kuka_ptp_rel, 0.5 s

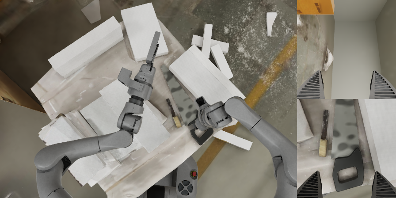R joints 23 -50 -88 -99 142 -71 -63, 425 -170 112, 0 0 -100, 55 -84 0, 119. L joints 8 50 73 -126 -143 -59 1, 696 75 397, 98 -21 0, -1 0 100, 112. Camera 291 66 1442, 16 2 -99, 10 -99 0

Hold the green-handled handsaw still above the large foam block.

R: PTP_REL {A1 -4.19, A2 1.38, A3 1.92, A4 2.32, A5 -7.12, A6 -0.21, A7 4.32}
R: GRIP(120.0)
L: GRIP(113.7)
